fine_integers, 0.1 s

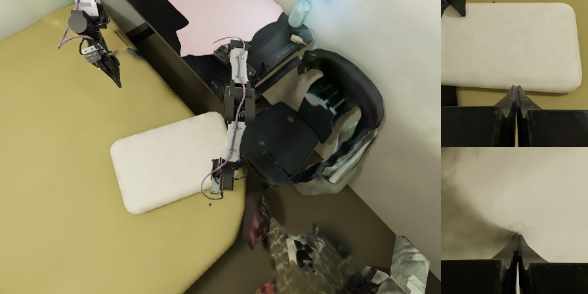R -368 -585 99, -19 19 -96, -55 79 27, 0. L -419 -117 375, -37 -87 -33, -91 41 -7, 0. Camera -538 -662 1111, 25 11 -96, 65 -76 8
-36769,-58536,9895,8992,-28525,-3717,0,-41919,-11703,37522,10368,-17058,8243,0

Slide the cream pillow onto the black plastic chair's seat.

-35960,-63496,8105,8541,-28856,-1322,0,-41149,-9672,40271,10656,-17068,8385,0
